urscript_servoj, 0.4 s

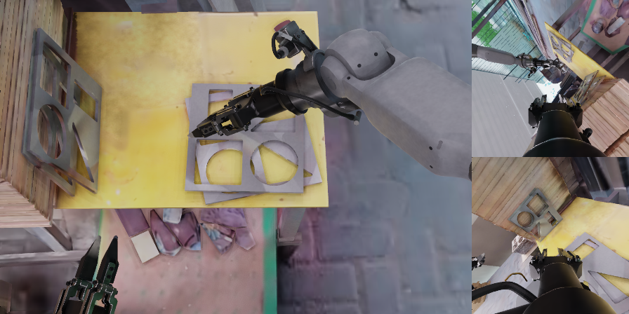R joints 11 59 -74 58 85 -29 -47, 547 13 98, -6 80 -60, 70 -40 -60, 34. L joints 115 -62 -19 -129 124 21 -8, 328 135 234, 96 -28 0, 20 67 -71, 40. Camera 134 -30 1069, 35 -2 -94, -4 -100 0
servoj([0.1967, 1.0340, -1.2892, 1.0187, 1.4899, -0.5133, -0.8251]) # right
rq_move(156) # right
servoj([2.0144, -1.0895, -0.3240, -2.2555, 2.1710, 0.3729, -0.1480]) # left
rq_move(139) # left

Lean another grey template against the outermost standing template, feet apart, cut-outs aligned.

servoj([0.2875, 1.0250, -1.3969, 0.9839, 1.2528, -0.3906, -0.9355]) # right
rq_move(153) # right
rq_move(138) # left
